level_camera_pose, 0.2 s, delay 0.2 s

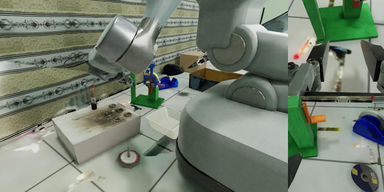R 307 277 1117, -72 56 41, 49 0 87, 101. L -75 330 905, 37 60 71, 87 3 -48, 40. Camera 518, 0 40 92, 100 0 0
R577569529428556541549500587101 L481582476537560571587503452040

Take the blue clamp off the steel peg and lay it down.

L493579489540529587591500459034
